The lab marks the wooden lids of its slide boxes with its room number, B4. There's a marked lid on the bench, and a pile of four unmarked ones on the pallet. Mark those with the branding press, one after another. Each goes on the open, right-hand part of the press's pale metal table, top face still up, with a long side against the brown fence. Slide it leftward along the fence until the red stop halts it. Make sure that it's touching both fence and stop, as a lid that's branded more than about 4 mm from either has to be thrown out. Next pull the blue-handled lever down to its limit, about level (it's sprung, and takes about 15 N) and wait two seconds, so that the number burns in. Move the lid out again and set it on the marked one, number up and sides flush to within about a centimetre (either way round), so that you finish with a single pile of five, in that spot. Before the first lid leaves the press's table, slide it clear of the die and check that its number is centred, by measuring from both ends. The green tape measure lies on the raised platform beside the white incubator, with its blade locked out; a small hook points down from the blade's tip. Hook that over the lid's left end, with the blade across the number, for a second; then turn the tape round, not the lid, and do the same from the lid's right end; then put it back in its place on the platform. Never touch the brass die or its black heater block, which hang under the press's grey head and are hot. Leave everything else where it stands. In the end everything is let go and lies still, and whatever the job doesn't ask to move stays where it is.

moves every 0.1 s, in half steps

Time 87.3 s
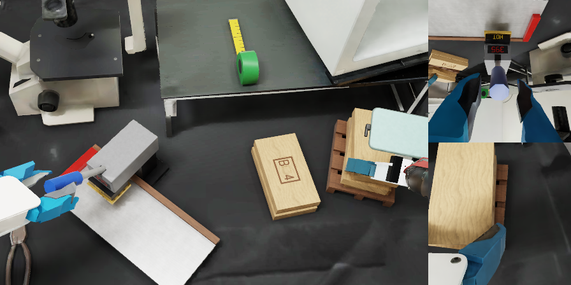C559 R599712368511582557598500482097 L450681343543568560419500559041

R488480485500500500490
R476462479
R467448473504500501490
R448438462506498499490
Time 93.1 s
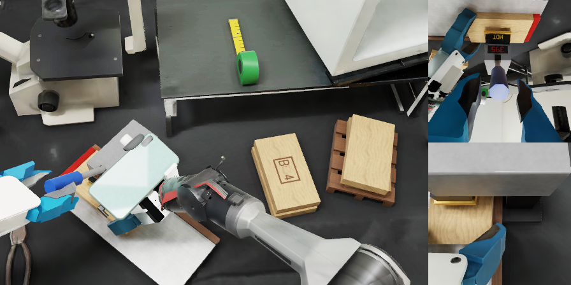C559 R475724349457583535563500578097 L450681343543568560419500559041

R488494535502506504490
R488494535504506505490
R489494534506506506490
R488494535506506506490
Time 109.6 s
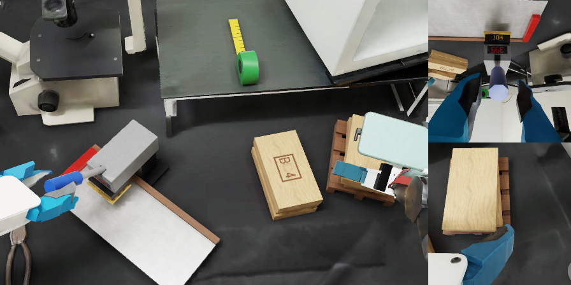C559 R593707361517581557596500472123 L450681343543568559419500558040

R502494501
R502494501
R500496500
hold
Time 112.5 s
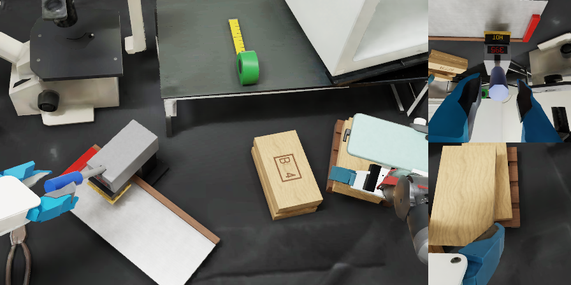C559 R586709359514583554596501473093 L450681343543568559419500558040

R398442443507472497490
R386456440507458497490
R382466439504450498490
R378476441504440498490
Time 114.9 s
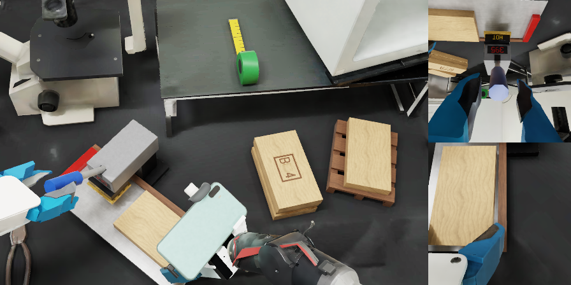C559 R501722327454581537563501578093 L450681343543568559419500558040

R514512529
R513512521
R512512515
R511512512499506497490
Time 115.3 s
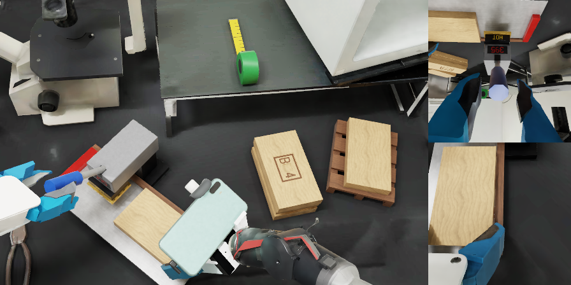C559 R502722328453581536562501579093 L450681343543568559419500558040

R511512512499508497490
R511512512498508499490
R511512512498508499490
R511512512498508499490
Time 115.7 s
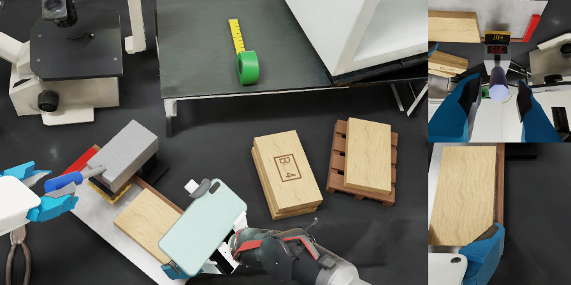C559 R501722328453581536562500579093 L450681343543568560419500558040

R511512512498506499490
R511512512498508499490
R495506528500506500490
R478500543502506501490
R458498558502506501490
R446496569502506501490
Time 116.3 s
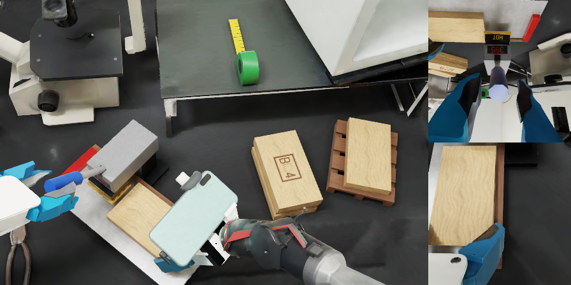C559 R497722332453581535561501579093 L450681343543568560419500558040

R455496559502508504490
R451496561503508502490
R445496567505508503490
R451496561503508502490
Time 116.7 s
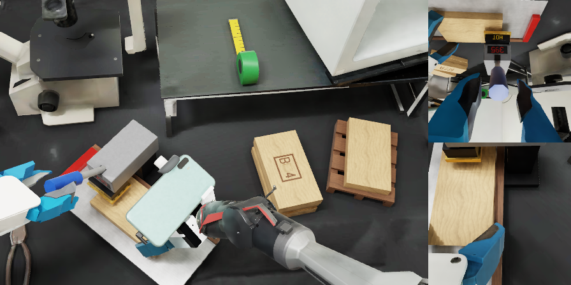C559 R488722339453581535561501579093 L450681343543568560419500558040

R455496563505508503490
R456494562503508502490
R457496560502508504490
R470496552502508504490
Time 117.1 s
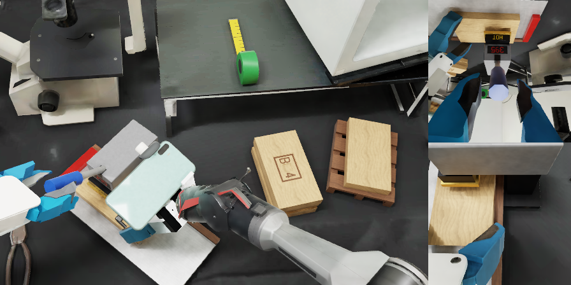C559 R480722345453581535561501579093 L450681343543568560419500558040

R477496548505508503490
R481496543503508502490
R482496541503508502490
R483496539502508504490
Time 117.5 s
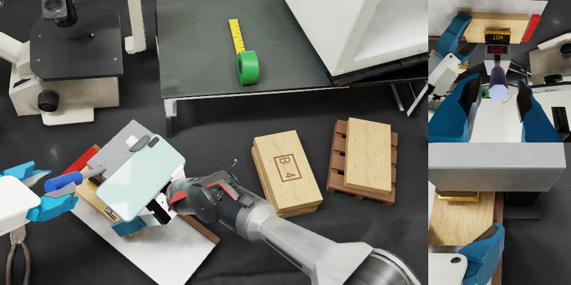C559 R476722348454581535561501579093 L450681343543568560419500558040

R487496537502508504490
R488496535503508502490
R491496535503508502490
R489496534502508504490
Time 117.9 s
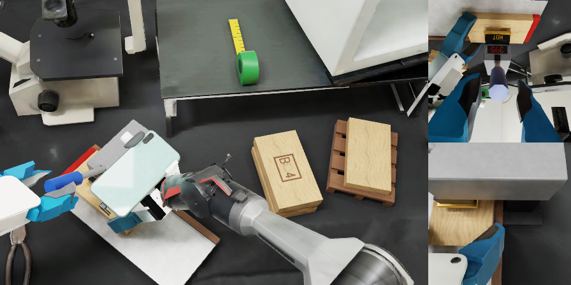C559 R474722350454582535561501579093 L450681343543568560419500558040

R489496534504508505490
R491494535506508506490
R491496535506508506490
R491496535506506506490
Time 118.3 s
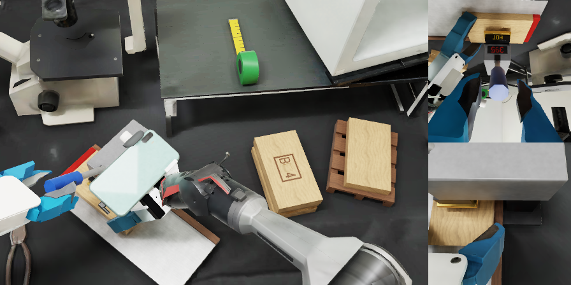C559 R474722350455582534561501579093 L450681343543568560419500558040

R491494535507508507490
R500500500500500500490
hold
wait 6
L500500500500500500470
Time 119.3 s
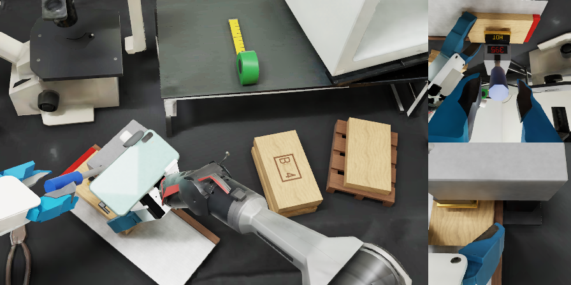C559 R474722350455582534561501579093 L450681343543568559419500558034

L501500498500500500470
L501500498500500500482
L497500501500500500486
L497500501500500500486
L497500501500500500486
L488520489496500502490
L480538479491500506490
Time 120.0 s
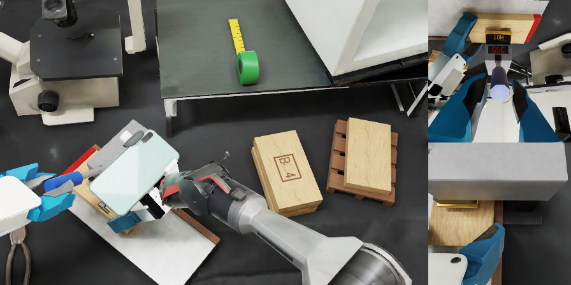C559 R474722350455582534561501579093 L451681343543568559419500559025

L470562465487500508490
L462586453482500512490
L453610441477502516490
L447626432472504520490
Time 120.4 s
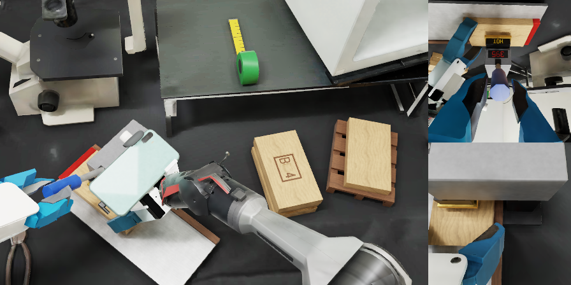C559 R474722350455582534561501579093 L449684341543568559419499559025

L443640430469506520490
L445648429467508521490
L448646434468506519490
L451638437469504518490
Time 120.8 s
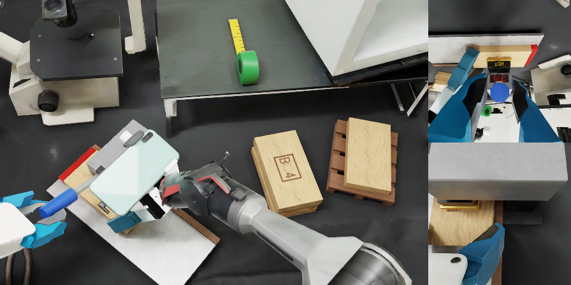C559 R474722350455582534561501579093 L445697335540574553421498562025

L453630444473502515490
L457622446473502515490
L457614449474500514490
L457614449474500514490
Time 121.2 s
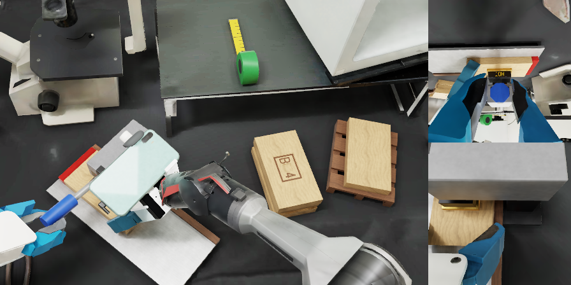C559 R474722350455582534561501579093 L444702334540576551422499562025

L454620447474500516490
L452622446474500516490
L452626446473500518490
L450628445472500517490
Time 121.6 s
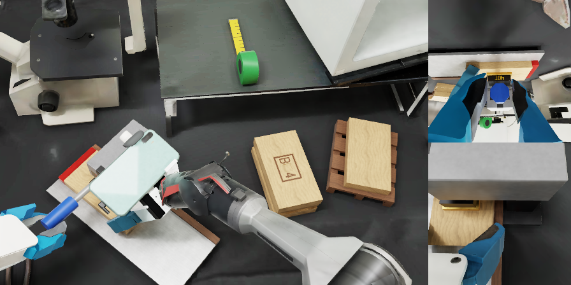C559 R474722350455582534561501579093 L444705334539577551422498562025

L452620446472500517490
L452616446474500516490
L452616446473500515490
L452616446472500517490
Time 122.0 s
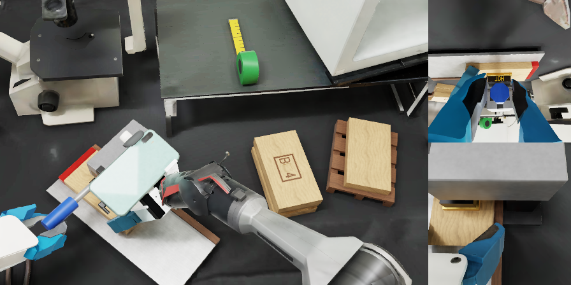C559 R474722350455582534561501579093 L444705334539577552422498562025

L452616446472500517490
L452614446473500515490
L452614446472500517490
L452616446472500517490
L452616446473500515490
L452616446472500517490
L452616446472500517490
L452614446473500515490
L452614446472500517490
L452616446472500517490
L452616446473500515490
L452616446472500517490
L452616446472500517490
L452614446473500515490
L452614446473500518490
L452616446472500517490
L452616446473500515490
L452614446472500517490
L452616446472500517490
L452616446473500515490
L452614446472500517490
L452616446472500517490
L452616446473500515490
L452616446472500517490
L456592451475500515490
L460568456478500511490
L469534467482502509490
L479504474487502505490
L488478485490498500490
L496452499498492496490
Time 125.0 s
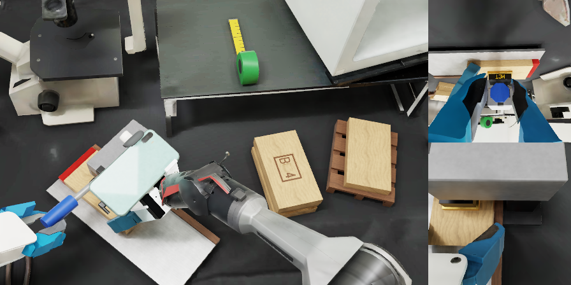C559 R474722350455582534561501579093 L444702334539577550422499563025

L504436512502490494490
L511426522507488493490
L519424530510490490490
L524422536512492489490
